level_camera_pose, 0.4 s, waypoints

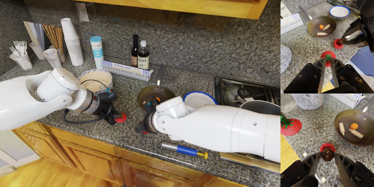R 28 601 392, -22 85 48, 90 -1 43, 32. L -93 552 402, 48 83 28, 51 0 -86, 9. Camera 668, 0 72 69, 100 0 0
R507650348478585548590499543032 L477638350548583528551500414009

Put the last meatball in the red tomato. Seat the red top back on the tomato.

R505655351477585548590500543000 L477638350548583529552500414000
